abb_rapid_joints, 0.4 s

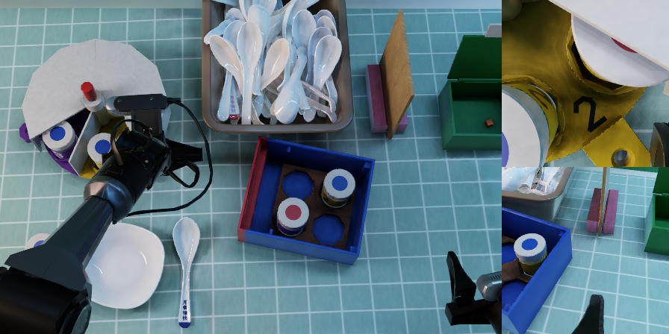R joints 11 33 -17 -2 16 2, 226 -254 191, 87 16 -48, 18 -98 1, 70. L joints -20 111 -72 13 35 -32, 420 179 46, 36 2 -93, 6 -100 0, 0. Camera 53 40 1034, 33 0 -94, -1 -100 0
T_ROB_R: MoveAbsJ [11.0,32.9,-16.5,-1.7,15.6,1.9], vmax, fine, tool0;
T_ROB_R: g_MoveTo 69.6;
T_ROB_L: MoveAbsJ [-20.3,111.1,-72.0,13.0,35.0,-32.2], vmax, fine, tool0;
T_ROB_L: g_MoveTo 0.0;

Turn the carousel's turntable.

T_ROB_R: g_MoveTo 70.5;
T_ROB_L: MoveAbsJ [-14.7,104.7,-57.2,12.1,26.0,-27.1], vmax, fine, tool0;
